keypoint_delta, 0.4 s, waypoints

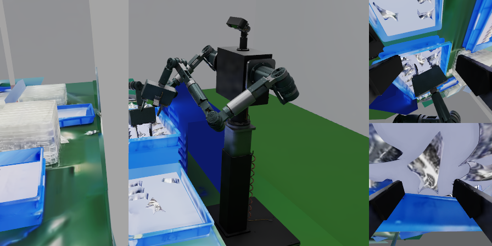R -229 746 1842, 10 98 -19, 87 0 49, 75. L -173 551 1689, -40 90 19, -91 -36 -20, 80. Camera 949, 0 34 94, 100 0 0

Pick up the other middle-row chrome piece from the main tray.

R500511496512501508487500495 L500500500496498499504502501
